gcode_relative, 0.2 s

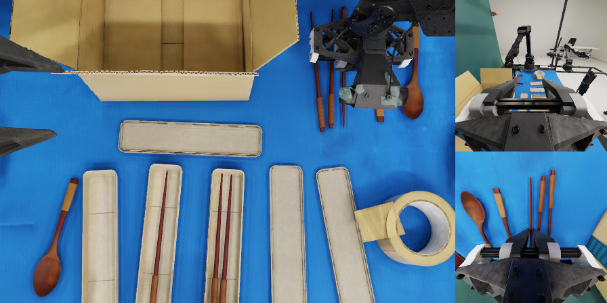R 163 -199 15, 0 0 -100, 4 100 0, 5. L -3 180 298, -1 -100 -1, -100 1 3, 61. Camera -135 12 681, 21 -2 -98, 1 -100 2

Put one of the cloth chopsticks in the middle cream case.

T1 G91 G1 X-12.1 Y-0.6 Z33.4 A0.0 B0.0 C-0.1 S0.0
